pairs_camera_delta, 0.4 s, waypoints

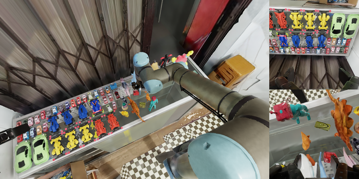R 58 -2 871, 9 45 89, -98 18 0, 61. L -423 151 448, -20 2 98, -90 38 -20, 88. Camera 897, 0 -48 -88

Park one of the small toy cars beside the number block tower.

R: position x=-137 y=+35 z=+25 rotation rx=-0.5 ry=-10.8 rz=-23.4 grip=-1
